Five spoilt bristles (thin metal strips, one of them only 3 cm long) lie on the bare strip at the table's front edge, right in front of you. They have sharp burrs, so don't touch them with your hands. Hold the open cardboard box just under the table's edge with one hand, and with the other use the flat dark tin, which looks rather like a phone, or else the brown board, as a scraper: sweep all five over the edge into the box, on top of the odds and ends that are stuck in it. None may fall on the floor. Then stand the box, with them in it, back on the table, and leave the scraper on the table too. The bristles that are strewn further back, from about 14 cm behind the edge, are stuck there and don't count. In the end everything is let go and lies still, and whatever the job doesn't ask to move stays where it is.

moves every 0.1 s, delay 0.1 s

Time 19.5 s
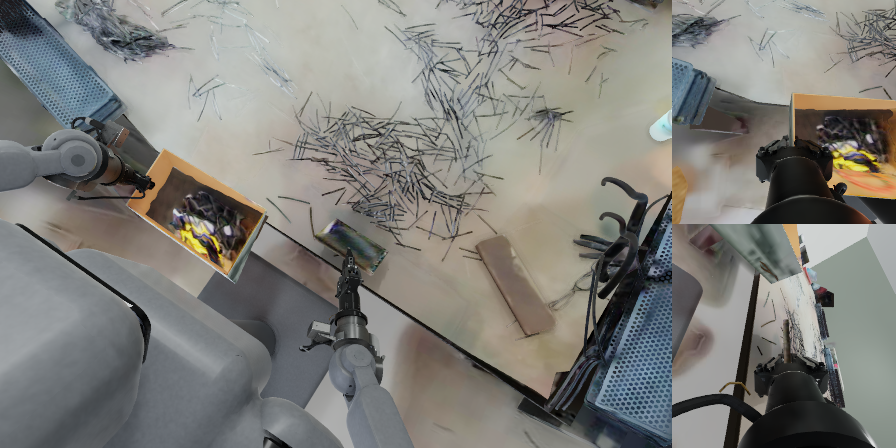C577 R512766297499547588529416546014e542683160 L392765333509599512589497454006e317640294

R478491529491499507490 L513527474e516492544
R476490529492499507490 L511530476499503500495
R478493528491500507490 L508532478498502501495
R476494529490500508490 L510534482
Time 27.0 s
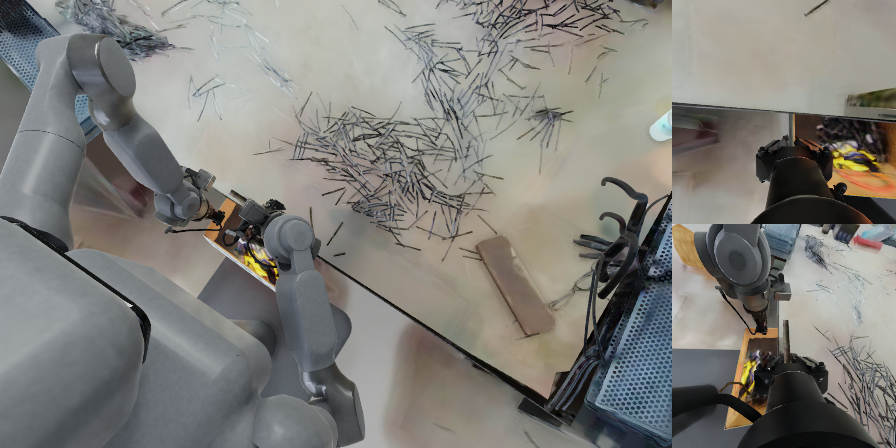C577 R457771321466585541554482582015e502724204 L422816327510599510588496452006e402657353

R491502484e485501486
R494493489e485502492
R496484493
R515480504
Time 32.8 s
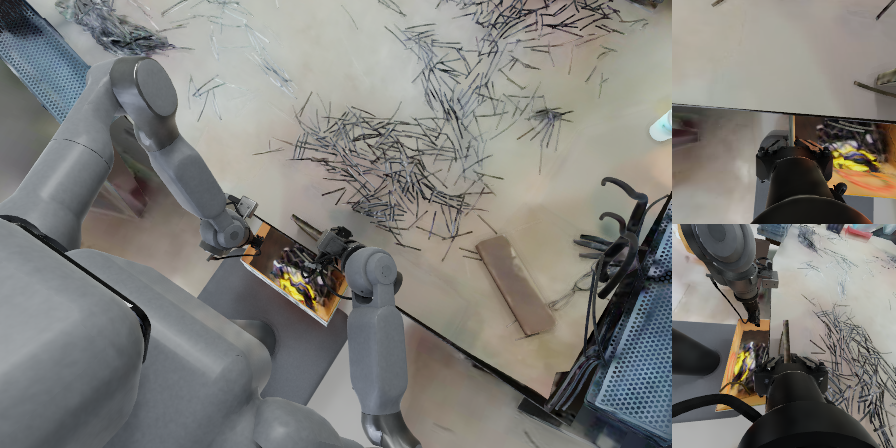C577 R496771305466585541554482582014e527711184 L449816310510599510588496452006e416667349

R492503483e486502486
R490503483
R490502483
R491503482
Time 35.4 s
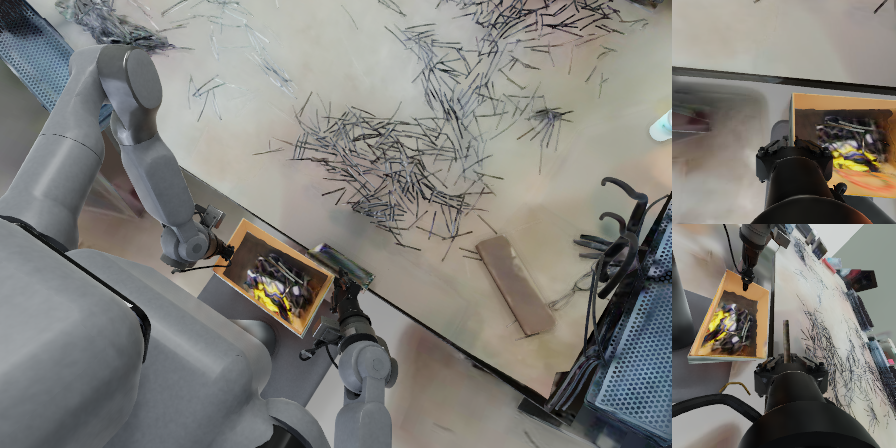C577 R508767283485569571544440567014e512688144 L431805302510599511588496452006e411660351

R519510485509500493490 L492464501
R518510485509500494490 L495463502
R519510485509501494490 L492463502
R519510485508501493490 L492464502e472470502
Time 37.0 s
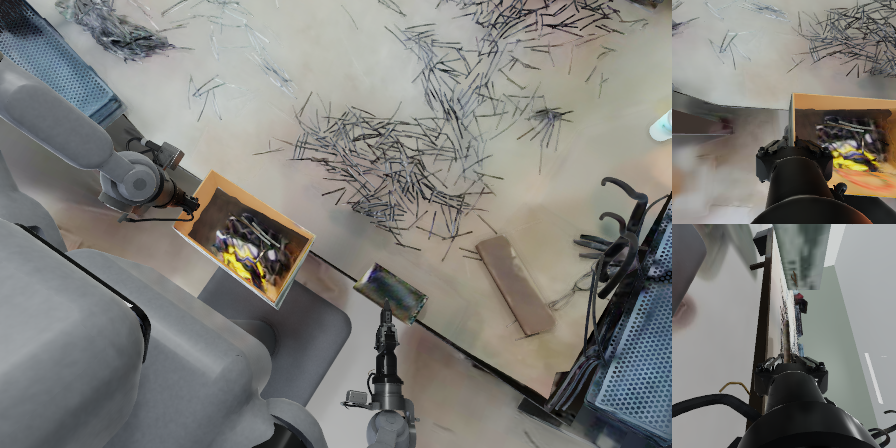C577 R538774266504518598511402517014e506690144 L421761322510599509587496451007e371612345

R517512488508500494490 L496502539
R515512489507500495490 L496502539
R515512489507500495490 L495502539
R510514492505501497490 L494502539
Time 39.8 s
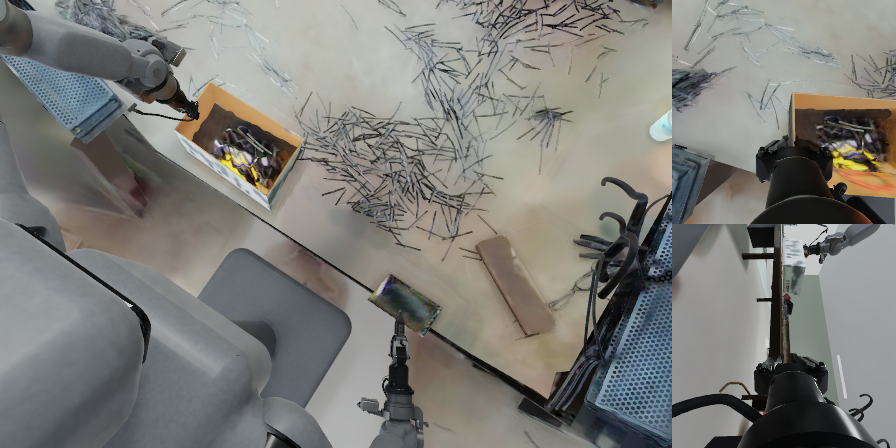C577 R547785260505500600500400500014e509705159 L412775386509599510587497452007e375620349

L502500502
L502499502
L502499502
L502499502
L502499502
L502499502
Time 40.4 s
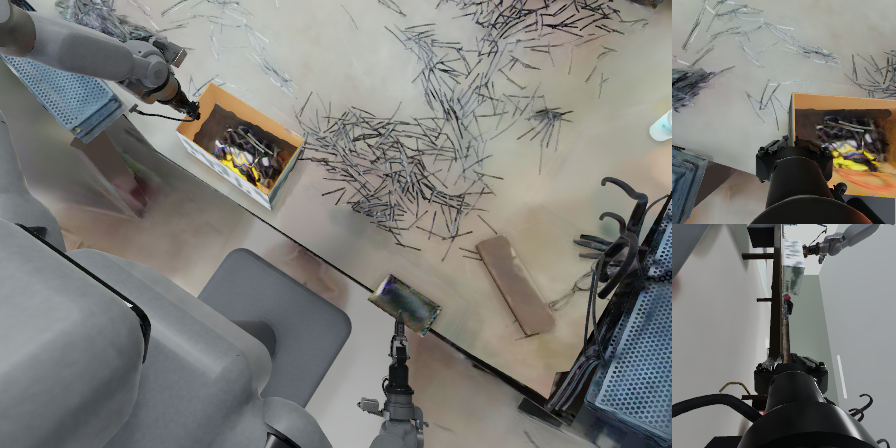C577 R547785260505500600500400500014e509705159 L413776387509599510588497452007e376621349

hold
hold
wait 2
R500500500501500500522 L500501500
R500500500501500500522 L500503500
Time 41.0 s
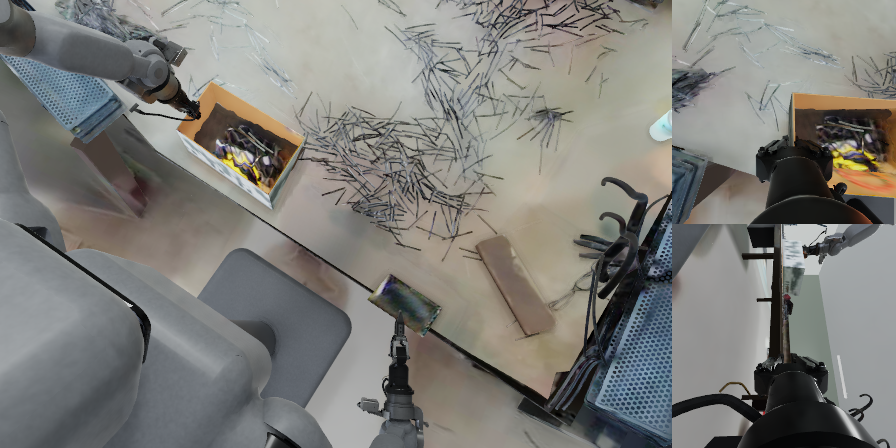C577 R547785260505500600500400500015e509705159 L413776387510599510588496452007e376621349

R501501500500500500519 L500503500500500500531
R501501499499500500505 L499502499500500500531
L497501499500500501524
L494503498500500501507
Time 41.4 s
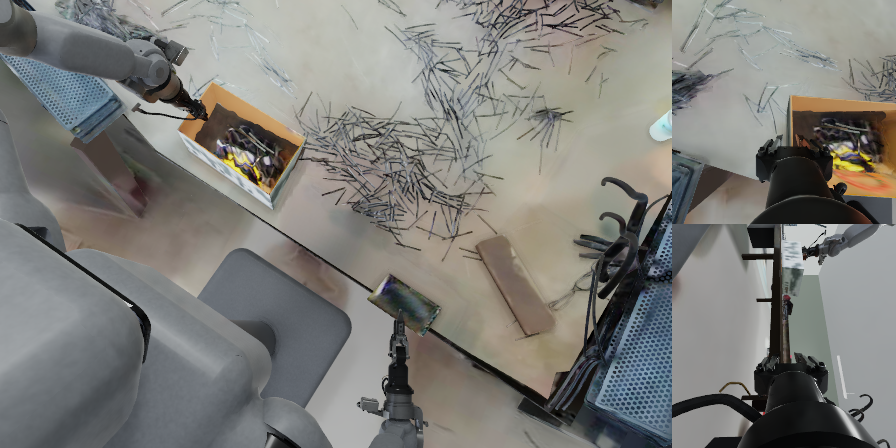C577 R547786260505500600500400500035e509706160 L415776388511599511588495452033e376621349

L493503498
L493503497
L494503497
R496500491 L495502498
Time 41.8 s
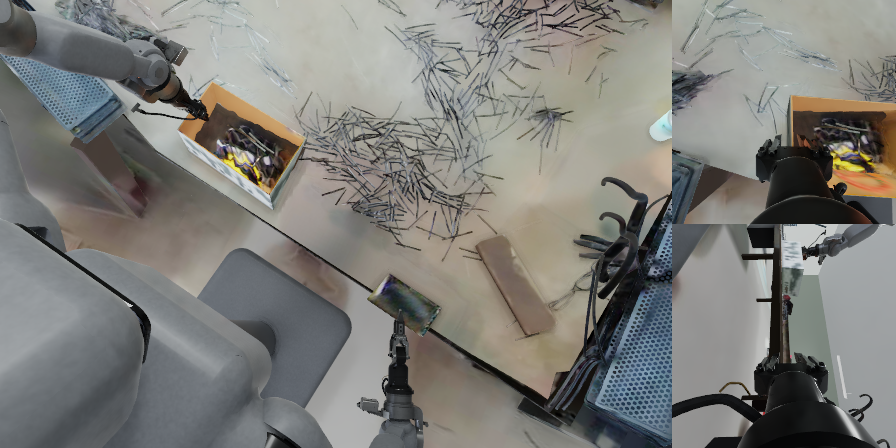C577 R547785260505500600500400500035e509705159 L414776387511599511588495452036e376621349

R492501482 L497501499
R490493478 L498493499501500500500
R490485479 L498486498503500499500
R498486495 L498474498505500497500
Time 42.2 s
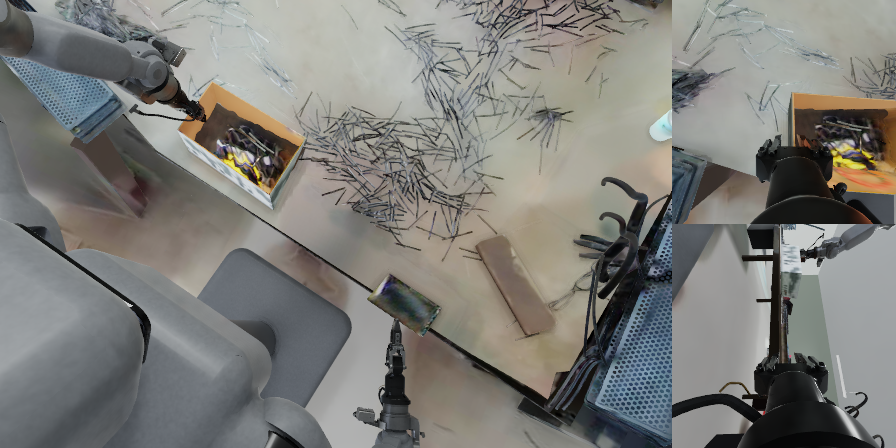C577 R544783252505501600500400501035e508702156 L413774387511599513588496452036e373619347

R505493512 L498466496506500496500
R507495515 L499473498505499497500
R508497514 L500473496504499497540
R509499514 L498468496506500497540
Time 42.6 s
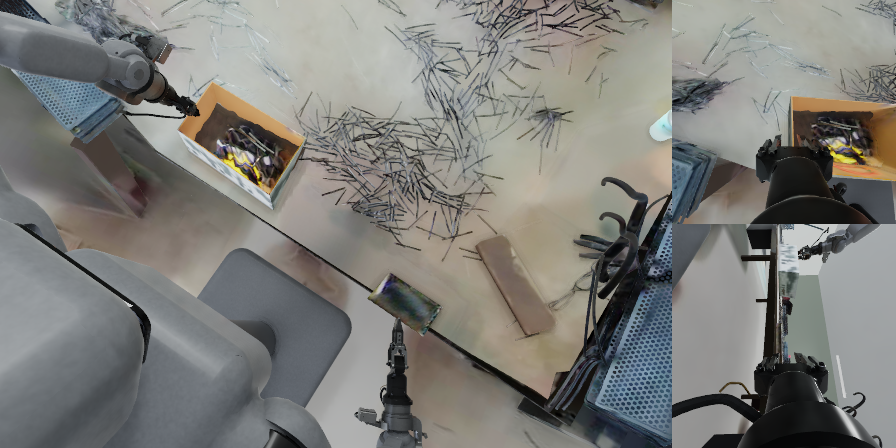C577 R545781255505501600500400501035e509701154 L412764386514597519588496452042e364613342

R510499515 L498467496506500496540e463490474
R509500515 L498468492506500496522e459493469
R509501515 L496466490507499495510
R506500511 L499475492505499496500
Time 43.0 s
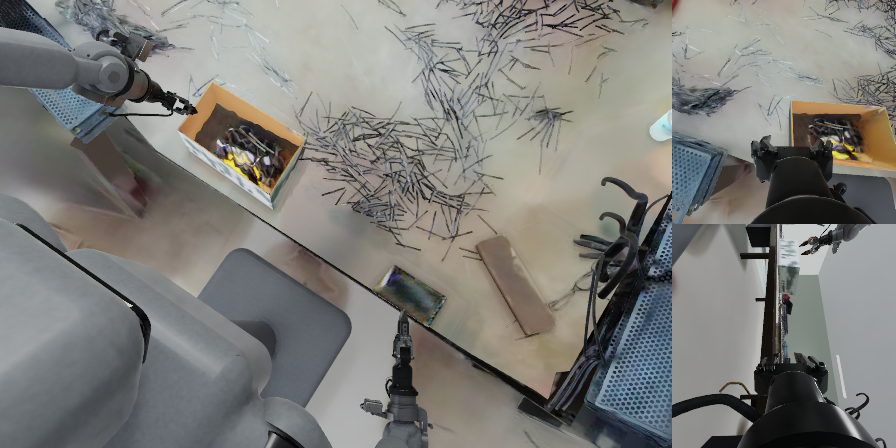C577 R549781260505500600500400500035e510702156 L410751384518594528588497452087e351608332

R498499498 L500482494503500497500
R491499487 L498483496503500498500
R487488482500500500540 L499489497
R488476482500500500540 L501495499
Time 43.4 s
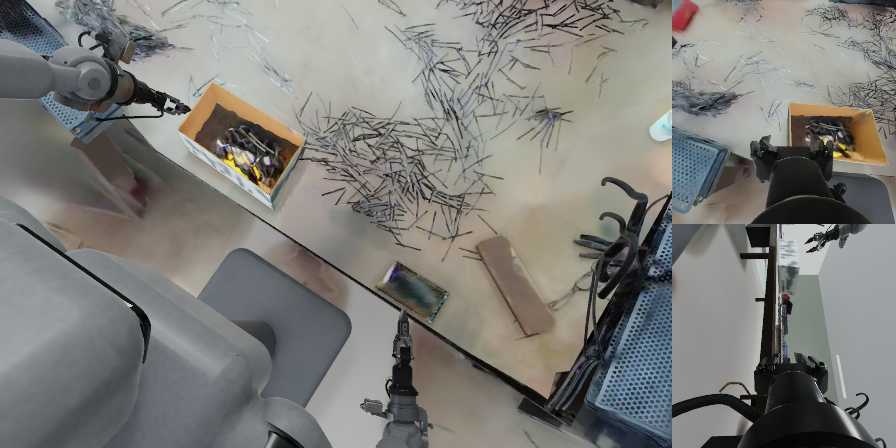C577 R548780259505500600500400500041e510701155 L409744382521592532588496453088e344605325

R491479488500499500540
R493479494501499500522
R495478496501500499510e495485485
R495479496
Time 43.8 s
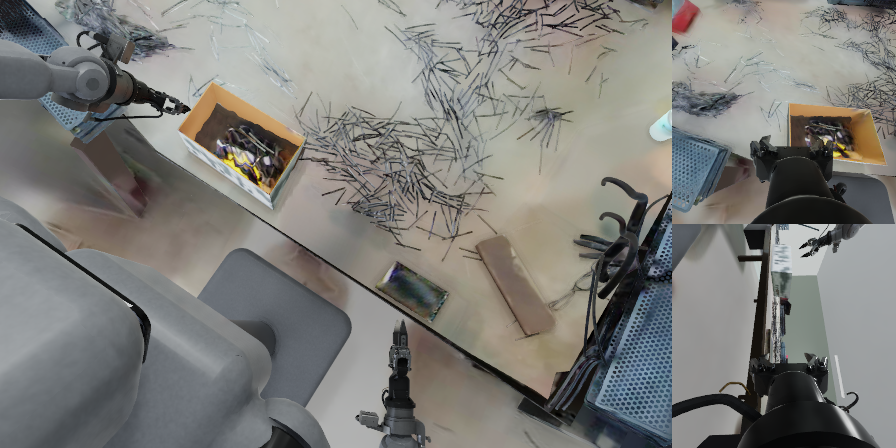C577 R545771254505500600500400500086e509693147 L409743382522592532588496453088e344604324

R496483497
R497485498
R498491499
R498493499
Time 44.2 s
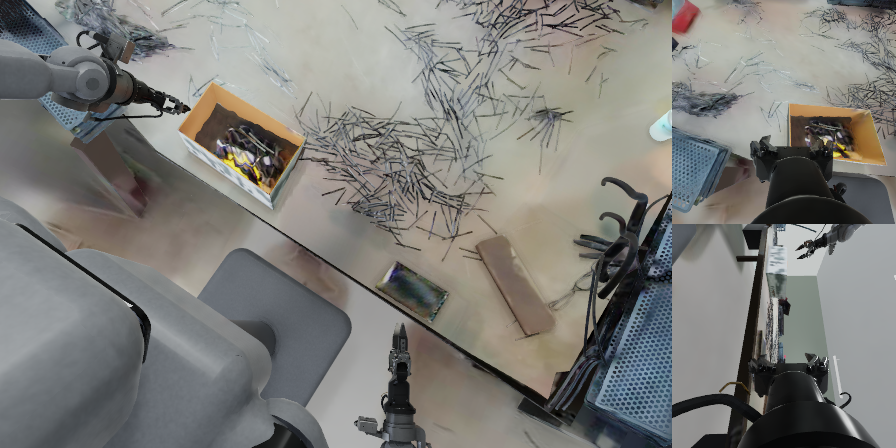C577 R544765252505500600500400500087e508688142 L409743382522592533588496453088e344604324

R499493499
R499494499
R498494499
R499494499
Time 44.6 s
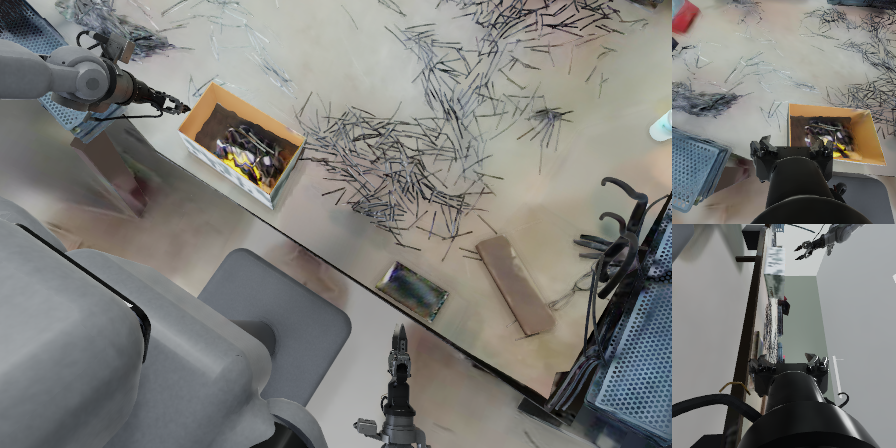C577 R543762252505500600500400500087e508686141 L409743382522592533588496453088e344604324

R499494499
R499495499
R499498500
hold
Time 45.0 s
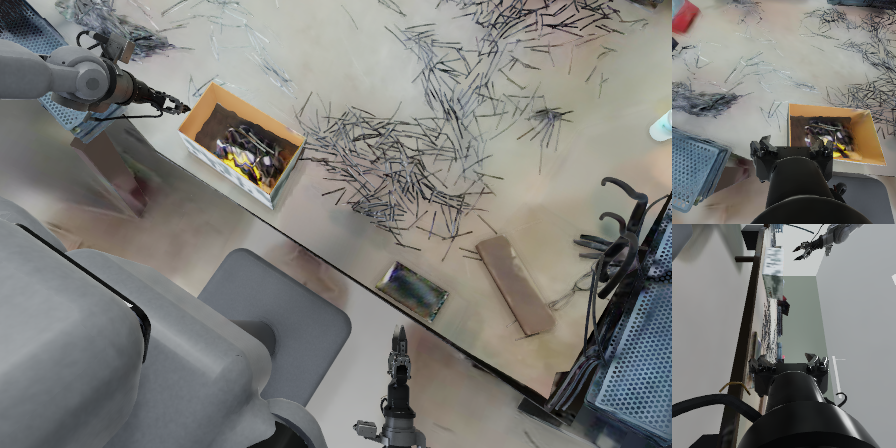C577 R543760251505500600500400500087e508684140 L409743382522592533588496453088e344604324

hold
hold
hold
hold
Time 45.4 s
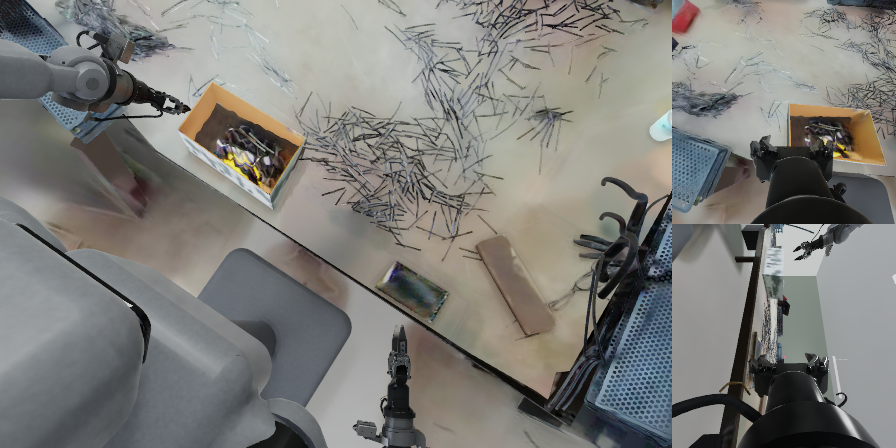C577 R543760251505500600499400500087e508684140 L409743382522592533588496453088e344604324

hold
hold
hold
hold
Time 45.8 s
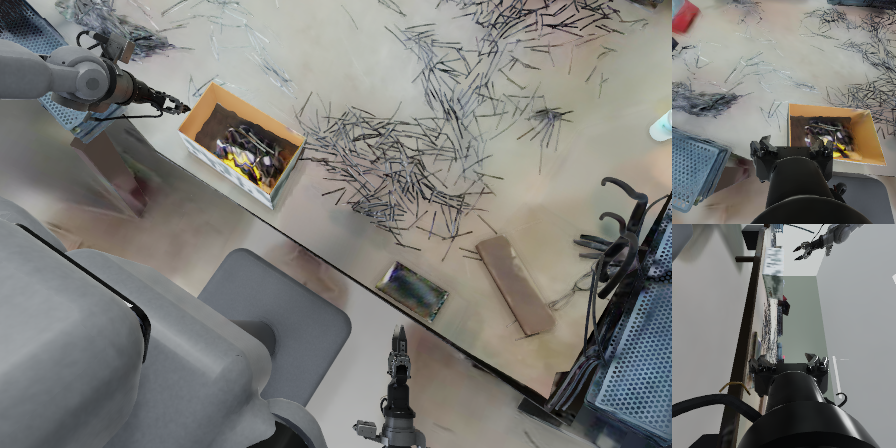C577 R543760251505500600499400500087e508684140 L409743382522592533588496453088e344604324

hold
hold
hold
hold
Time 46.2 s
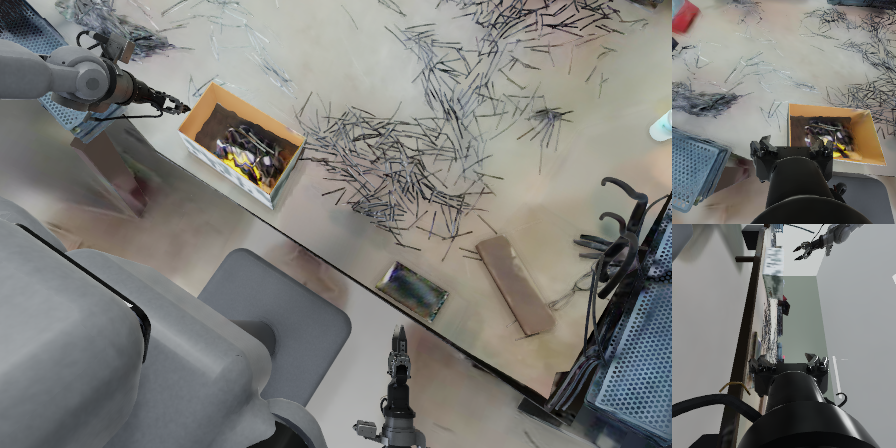C577 R543760251505500600499400500087e508684140 L409743382522592533588496453088e344604324

done
